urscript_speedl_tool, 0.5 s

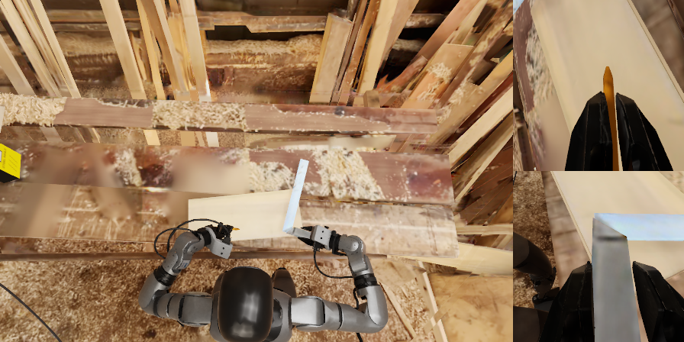R 159 1036 143, -81 51 29, 31 -5 95, 28. L -82 1028 156, 66 67 34, -30 65 -70, 7. Camera 1100, 1 94 33, 100 -1 0

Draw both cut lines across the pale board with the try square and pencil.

speedl(in_tool([-0.032, 0.040, -0.027, -0.30, -0.03, 0.18]), a=5) # right
rq_move(255) # right
speedl(in_tool([-0.041, 0.003, -0.027, 0.12, -0.02, -0.32]), a=5) # left
rq_move(255) # left
